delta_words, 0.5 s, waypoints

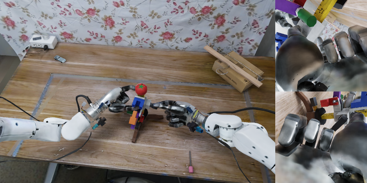R 75 722 465, -95 -4 32, -15 -82 -55, 55, tips 26 -127 249, 26 -193 248, 29 -143 144, 51 -138 138, 63 -148 117. L 7 720 491, 96 26 -11, 12 -2 99, 52, tips -49 139 232, -47 202 231, -14 157 133, 6 159 130, 23 168 117. Camera 891, 0 80 60, 100 0 0

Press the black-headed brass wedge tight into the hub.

R right 28 down 2 near 6 tipaway 0 open 3i500501500 L left 28 up 5 tipaway 0 open 3t500500500i500500500m500500500r500500500
